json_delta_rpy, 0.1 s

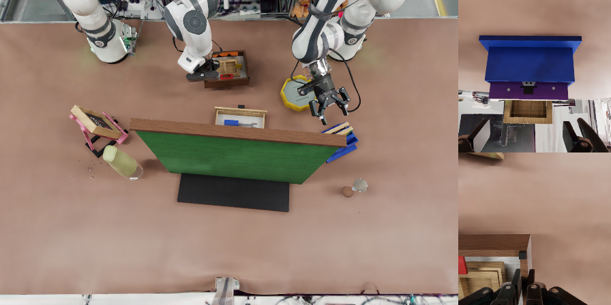R 177 -89 84, -20 -3 -98, 10 -99 1, 9. L 414 417 119, 82 39 -41, -43 90 -1, 85. Camera 870 30 1042, -34 -1 -94, 0 100 -2

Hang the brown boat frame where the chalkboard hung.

{"right": {"position": {"x": 0.2, "y": 0.4, "z": 0.2}, "grip": 0.00}, "left": {"grip": 1.00}}
